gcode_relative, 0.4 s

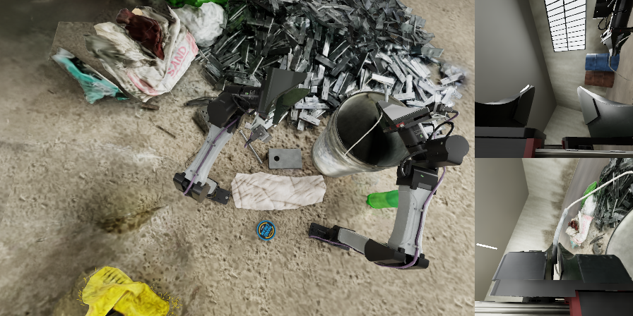R 390 -144 522, 73 67 13, 23 -7 -97, 6. L 267 115 640, 3 -93 35, 32 -33 -89, 87. Camera -59 170 1058, 25 7 -97, 34 -94 2

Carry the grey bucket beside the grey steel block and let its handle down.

T1 G91 G1 X-2.9 Y44.2 Z-13.8 A-11.1 B-0.4 C1.6 S0.0
